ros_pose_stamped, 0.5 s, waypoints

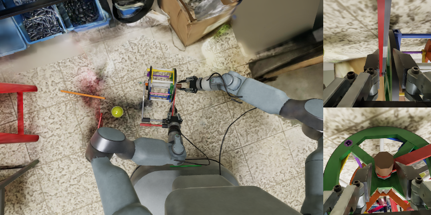R 463 13 101, 5 70 -71, -100 8 1, 33. L 343 45 84, 78 -5 -62, 8 100 2, 19. Camera 293 200 1105, 5 -9 -100, -1 -100 9
right_pose: {position: {x: 0.4627, y: 0.0128, z: 0.1009}, orientation: {x: -0.627, y: 0.680, z: 0.261, w: 0.278}}
right_gripper: {position: 0.0335}
left_pose: {position: {x: 0.3432, y: 0.0449, z: 0.0840}, orientation: {x: 0.038, y: 0.900, z: -0.009, w: 0.434}}
left_gripper: {position: 0.0189}

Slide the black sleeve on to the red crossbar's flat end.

right_pose: {position: {x: 0.4633, y: 0.0118, z: 0.1003}, orientation: {x: -0.627, y: 0.681, z: 0.259, w: 0.277}}
right_gripper: {position: 0.0342}
left_pose: {position: {x: 0.3240, y: 0.0455, z: 0.0996}, orientation: {x: 0.041, y: 0.900, z: -0.009, w: 0.434}}
left_gripper: {position: 0.0188}
